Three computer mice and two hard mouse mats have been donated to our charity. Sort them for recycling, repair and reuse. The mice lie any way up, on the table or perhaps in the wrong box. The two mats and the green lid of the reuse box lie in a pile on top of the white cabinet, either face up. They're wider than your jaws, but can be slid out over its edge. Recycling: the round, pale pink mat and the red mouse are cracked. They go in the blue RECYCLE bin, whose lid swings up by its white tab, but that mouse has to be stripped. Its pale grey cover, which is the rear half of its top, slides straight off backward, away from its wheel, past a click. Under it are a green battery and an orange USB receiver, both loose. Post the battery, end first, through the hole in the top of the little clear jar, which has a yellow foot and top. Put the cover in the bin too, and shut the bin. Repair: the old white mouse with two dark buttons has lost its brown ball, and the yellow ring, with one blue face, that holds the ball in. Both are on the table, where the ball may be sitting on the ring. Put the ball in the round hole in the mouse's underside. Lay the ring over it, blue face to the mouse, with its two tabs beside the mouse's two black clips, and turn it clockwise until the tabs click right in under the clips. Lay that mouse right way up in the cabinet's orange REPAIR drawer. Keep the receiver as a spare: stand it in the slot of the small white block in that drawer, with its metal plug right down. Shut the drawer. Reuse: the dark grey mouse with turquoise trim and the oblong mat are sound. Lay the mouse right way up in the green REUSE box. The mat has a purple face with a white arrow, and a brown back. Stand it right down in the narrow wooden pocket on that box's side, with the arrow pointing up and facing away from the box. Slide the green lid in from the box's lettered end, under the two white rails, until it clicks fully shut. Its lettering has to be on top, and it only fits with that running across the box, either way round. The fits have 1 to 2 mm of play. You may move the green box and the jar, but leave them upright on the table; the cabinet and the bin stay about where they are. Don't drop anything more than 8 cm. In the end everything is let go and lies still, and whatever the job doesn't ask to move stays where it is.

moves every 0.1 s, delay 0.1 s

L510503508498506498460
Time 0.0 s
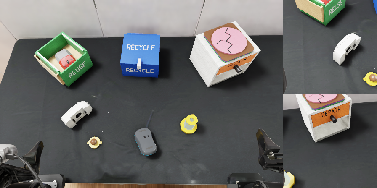C564 R579616280500548588600505497100 L426620275502559580600500498100

L520505517495512497460
L529508525494516495460
L535508529494517494466
L532506526496515494480
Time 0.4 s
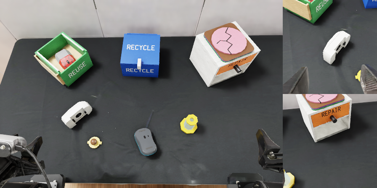C564 R579616280500548588600505497100 L432622280513564576599497486046

L533506526497513493494
L534507527497512492500
L536508529497512492500
L527504521498508494500
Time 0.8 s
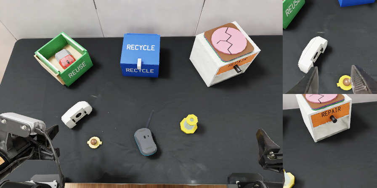C564 R579616280500548588600505497100 L443626289531567568594489469033

L527505521499506493500
L530507524499505492500
L534509528498505491500
L526506522499503493500
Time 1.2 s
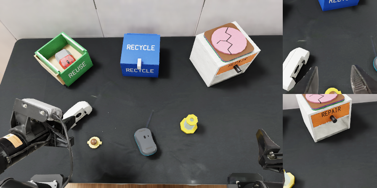C564 R579616280500548588600505497100 L453628297540566563590481462033

L526506522500502494500
L529508523500500494500
L532510527500500493500
L524507521500499494500
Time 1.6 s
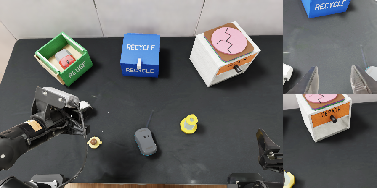C564 R579616280500548588600505497100 L460630303545565561588477459033

L523507523502497496500
L527508526502495497500
L531509530503494497500
L523503524503494497500
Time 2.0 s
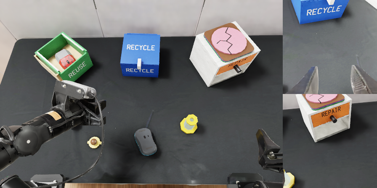C564 R579616280500548588600505497100 L469635309547563562588474460033

L523504525504492499500
L526506528506490501500
L528509532507489503500
L518506524506491502500
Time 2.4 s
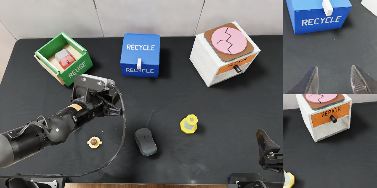C564 R579616280500548588600505497100 L478639317542561567591475466033

L519506525508490504500
L522509527509488505500
L521509527509488506500
L519510529511487507500
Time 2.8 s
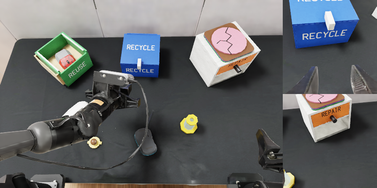C564 R579616280500548588600505497100 L486643327530557576595484475033

L518510529512487508500
L515508524510488507500
L510507522508491505500
L507506520506493504500
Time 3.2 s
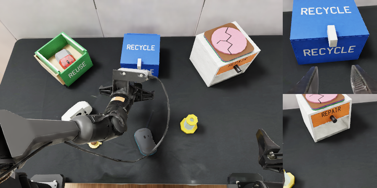C564 R579616280500548588600505497100 L491646334517551584599493484033

L506506518505494503500
L504505515505495502500
L503504513504496502500
L502503511504496502500
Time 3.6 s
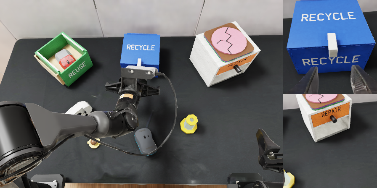C564 R579616280500548588600505497100 L494649340510547587599498489033

L502501511503497501500
L501501510503497501500
L501502510503497501500
L500502509503496501500
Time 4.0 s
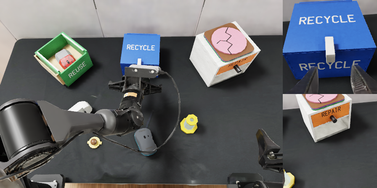C564 R579616280500548588600505497100 L495650342509546588600499490033

L499501507502497501500
L498499505502498501500
L498499503
L497499503
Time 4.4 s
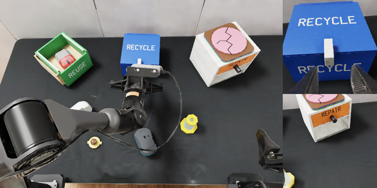C564 R579616280500548588600505497100 L496651343507545589600500492033

L497499503
L498499503
L498499502
hold
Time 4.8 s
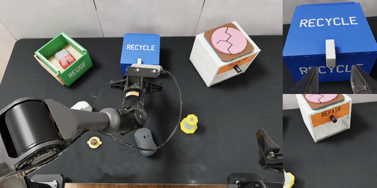C564 R579616280500548588600505497100 L495651344506544590600501492033

hold
hold
hold
L500505508
L500508514500499499500
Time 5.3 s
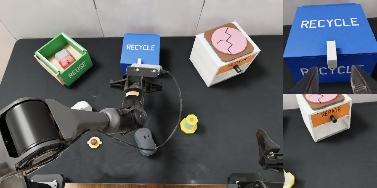C564 R579616280500548588600505497100 L495651344506544590600501493033

L501510516
L503509514
L504507511
L504506509
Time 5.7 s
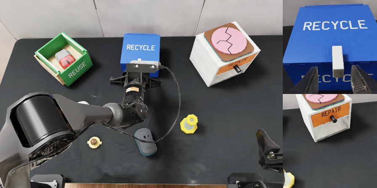C564 R579616280500548588600505497100 L494653349504543590600501496033

L504505506
L505505505
L505505505
L505506506
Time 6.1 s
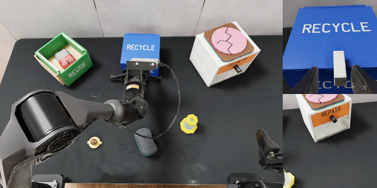C564 R579616280500548588600505497100 L494654352504542590600501496033

L505506506
L505504503
L504503500
L504502499
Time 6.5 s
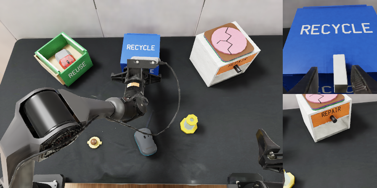C564 R579616280500548588600505497100 L494655354504543590600501496033

L504502499
L504502498
L504502498
L504502499
L502501499
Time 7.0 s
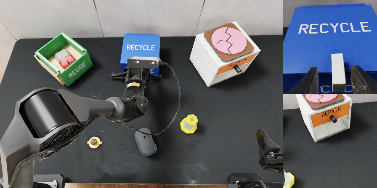C564 R579616280500548588600505497100 L495656354505543590600500495033

hold
hold
L500500500500499500495
L500500500500499500495
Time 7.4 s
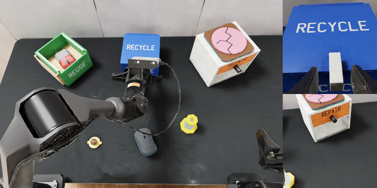C564 R579616280500548588600505497100 L495656354505544590600500494032

L500500500500499500495
L499500500500499500495
L499500500500499500495
L499500500500500500495
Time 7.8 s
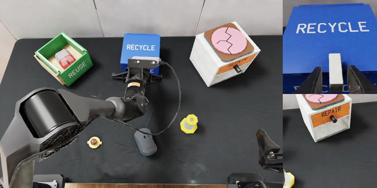C564 R579616280500548588600505497100 L495656354505544590600500494025

L499500500500500500495
L499500500500500500495
L500500500500500500495
L500500500500500500495
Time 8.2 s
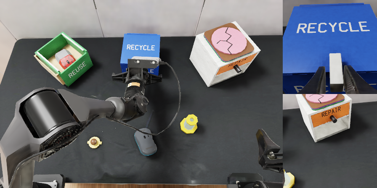C564 R579616280500548588600505497100 L495656354505544590600500494016

L500500500500500501495
L500500500500500500495
L499500500500500500495
L499500500500500500495
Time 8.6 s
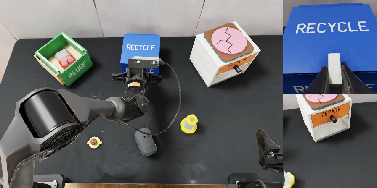C564 R579616280500548588600505497100 L495656354505544590600500494012

L499500500500500500495
L500500499500500500495
L500500499500500500507
hold
